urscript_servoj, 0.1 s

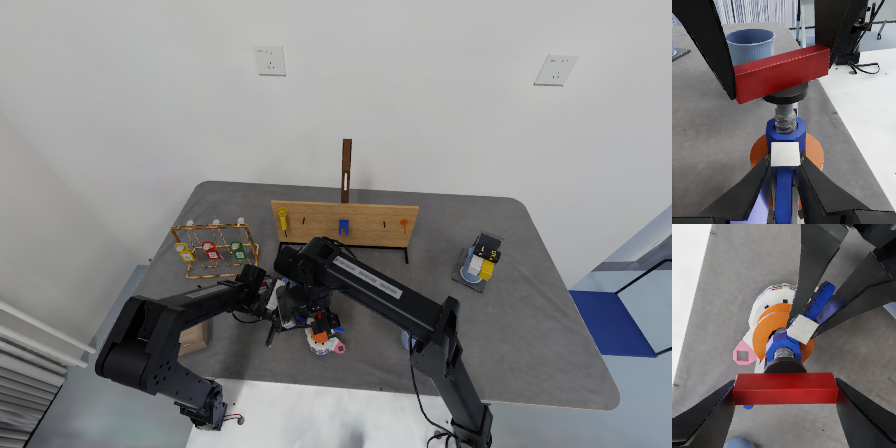R joints 62 123 127 -93 2 -50, 201 53 172, 1 -2 -100, 93 37 0, 58. L joints -11 86 38 -25 73 76, 204 90 121, -13 -95 -29, -99 13 -1, 16. Camera -101 2 845, 67 4 -75, 7 -100 1
servoj([1.0904, 2.1388, 2.2154, -1.6221, 0.0324, -0.8642]) # right
rq_move(92) # right
servoj([-0.1893, 1.5097, 0.6562, -0.4357, 1.2740, 1.3275]) # left
rq_move(210) # left

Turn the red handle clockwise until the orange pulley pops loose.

servoj([1.0881, 2.1389, 2.2115, -1.6039, 0.0216, -0.3076]) # right
rq_move(123) # right
servoj([-0.1905, 1.5089, 0.6596, -0.4436, 1.2687, 1.3315]) # left
rq_move(255) # left
